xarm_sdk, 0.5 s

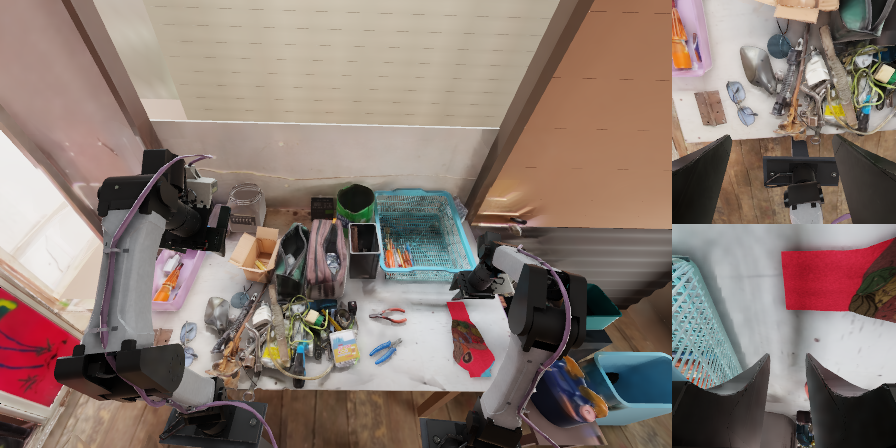R 387 -338 76, 10 -1 -100, -99 -5 -9, 30. L 275 350 367, 46 1 -89, 0 -100 -2, 87. Camera -102 30 885, 68 3 -73, 8 -100 3
right.set_servo_cartesian([387.4, -337.5, 76.3, -174.6, -1.0, -87.3])
right.set_gripper_position(295)
left.set_servo_cartesian([275.3, 350.0, 367.3, -179.0, -27.4, -0.4])
left.set_gripper_position(850)

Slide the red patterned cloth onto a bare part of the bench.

right.set_servo_cartesian([392.6, -370.0, 72.6, -175.5, 0.1, -84.4])
right.set_gripper_position(250)
left.set_servo_cartesian([275.4, 350.0, 367.4, -179.0, -27.5, -0.4])
